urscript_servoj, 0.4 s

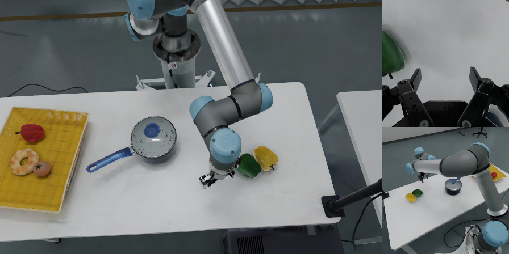R joints 141 -129 -72 -69 90 -9, 563 487 104, 0 0 -100, 87 -50 -1, 76. Camera 833 543 1022, -39 -22 -89, -46 89 -2
servoj([2.4631, -2.2511, -1.2550, -1.2120, 1.5654, -0.1609])
rq_move(34)

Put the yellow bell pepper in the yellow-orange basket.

servoj([2.6996, -2.2463, -1.2905, -1.1810, 1.5662, -0.3284])
